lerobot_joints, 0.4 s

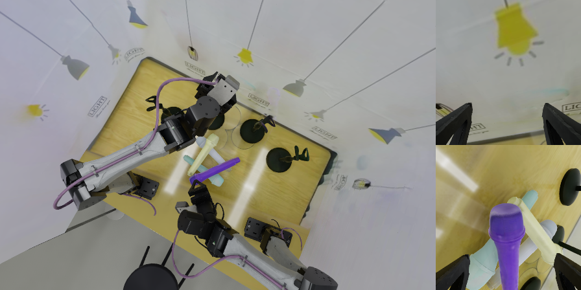R joints 88 83 49 -24 25 -50, 84 30 120, 44 46 -77, 60 49 63, 75. L joints -39 96 79 -4 -30 8, 448 64 308, 94 -10 -31, -20 -93 -31, 63. Camera 205 -8 856, 9 4 -99, 35 -94 0
{"right_j1.pos": 87.8, "right_j2.pos": 82.8, "right_j3.pos": 48.9, "right_j4.pos": -24.4, "right_j5.pos": 24.9, "right_j6.pos": -50.1, "right_grip.pos": 83, "left_j1.pos": -38.5, "left_j2.pos": 96.0, "left_j3.pos": 79.2, "left_j4.pos": -4.3, "left_j5.pos": -30.3, "left_j6.pos": 7.8, "left_grip.pos": 70}

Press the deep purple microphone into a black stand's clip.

{"right_j1.pos": 88.2, "right_j2.pos": 83.1, "right_j3.pos": 48.5, "right_j4.pos": -24.3, "right_j5.pos": 25.6, "right_j6.pos": -50.2, "right_grip.pos": 84, "left_j1.pos": -38.6, "left_j2.pos": 96.1, "left_j3.pos": 78.6, "left_j4.pos": -1.9, "left_j5.pos": -30.6, "left_j6.pos": 8.4, "left_grip.pos": 70}
